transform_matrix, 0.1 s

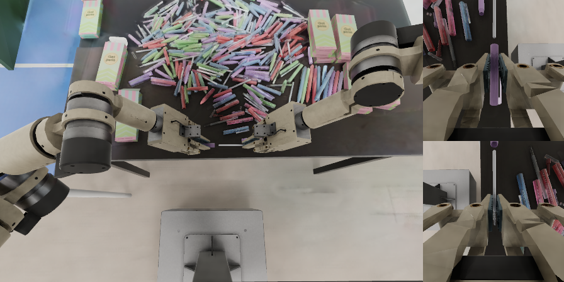R 451 -101 59, 0 42 -91, 100 -1 0, 4. L 452 21 56, 0 -50 -86, -100 0 0, 10. Base. Head 0 74. Camera 305 0 592, 28 0 -96, -1 -100 0
right matrix: 0.007 1.000 0.003 0.451 0.907 -0.008 0.420 -0.101 0.420 -0.001 -0.907 0.059; gripper: 0.004
left matrix: -0.002 -1.000 0.003 0.452 -0.864 0.000 -0.503 0.021 0.503 -0.003 -0.864 0.056; gripper: 0.010
base: 0.000 0.000 0.000
head: 0.000 1.298

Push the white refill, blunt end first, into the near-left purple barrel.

right matrix: 0.011 1.000 -0.001 0.449 0.905 -0.009 0.425 -0.097 0.425 -0.006 -0.905 0.059; gripper: 0.000
left matrix: 0.000 -1.000 0.002 0.452 -0.865 -0.001 -0.503 0.021 0.503 -0.002 -0.865 0.056; gripper: 0.000
